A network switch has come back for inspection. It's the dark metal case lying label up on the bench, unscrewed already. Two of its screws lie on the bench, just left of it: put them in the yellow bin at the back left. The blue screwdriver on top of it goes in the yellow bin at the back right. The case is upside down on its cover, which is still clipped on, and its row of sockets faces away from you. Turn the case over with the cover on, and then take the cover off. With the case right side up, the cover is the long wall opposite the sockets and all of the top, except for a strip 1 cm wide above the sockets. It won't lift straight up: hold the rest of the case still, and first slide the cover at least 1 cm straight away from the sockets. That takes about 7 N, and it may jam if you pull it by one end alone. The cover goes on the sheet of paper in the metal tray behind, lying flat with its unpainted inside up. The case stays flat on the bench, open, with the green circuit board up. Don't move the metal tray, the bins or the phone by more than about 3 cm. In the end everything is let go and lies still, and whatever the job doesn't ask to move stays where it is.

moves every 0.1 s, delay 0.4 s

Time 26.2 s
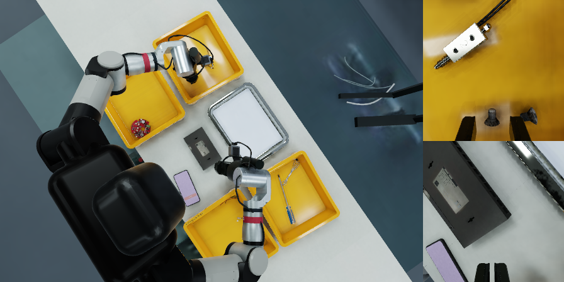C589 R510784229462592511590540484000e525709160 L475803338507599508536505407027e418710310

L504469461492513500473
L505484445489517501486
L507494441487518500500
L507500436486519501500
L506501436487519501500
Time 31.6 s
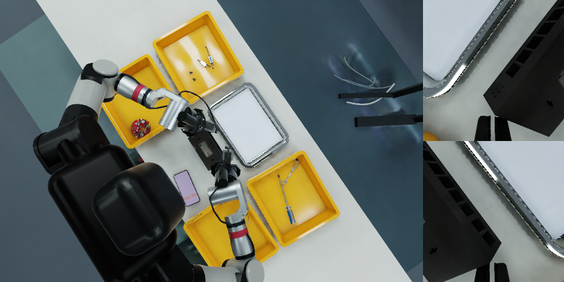C589 R514786230507593536599496490000e521711145 L487785273536593492468504405000e405717304

R492498503515496487500 L501500486506503482500
R487499502513497488500 L496501485507502484500
R489497505511498490500 L501496489505502487500
R487500503510499491500 L497500487504501488500
R489497505509498491500 L500496490505502488500
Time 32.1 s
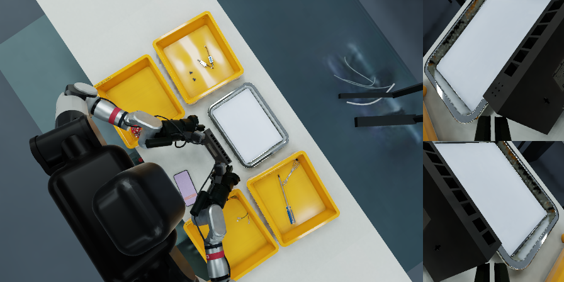C589 R519782229539564567590458489000e503718126 L491782271577562511478543413000e384725288

R483501499507498493500 L490503483505502490500
R484499501506498495500e470505500 L494500485503501493500e493501421
R479502498507498493500e479504502 L488505482504501492500e517492377
R476502496505498497500 L484506481500501495500
R470505493500497502500 L480501481497499496500e502486448
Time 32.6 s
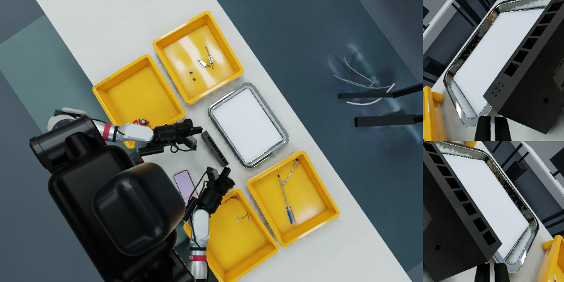C589 R517783227550542576578441481000e482724122 L489782269590541517488559420000e374728264

R469508493495497510500 L478506479492498505500
R472510492492497516500 L482508478489501512500
R480507495492498517500 L484510477487502517500e477499597
R487504499494498513500 L493505482492503510500
R486507499491497515500 L493506482491502511500
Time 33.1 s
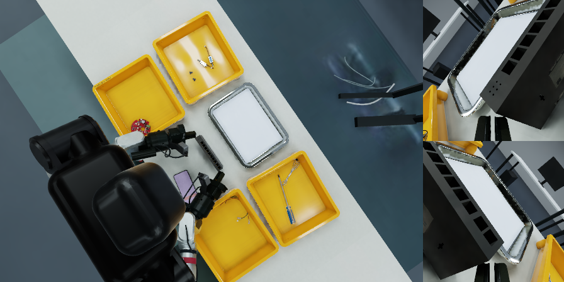C589 R509785222552537577575437480000e473724120 L481785264591537519492561421000e373725234

R484511500487495519500 L489511481486496516500
R486512502485493519500 L489512479485494519500
R491510505486492516500 L492511480486492517500
R493509507487492515500 L494510481486492515500
R494507508489493513500 L497508482487492513500
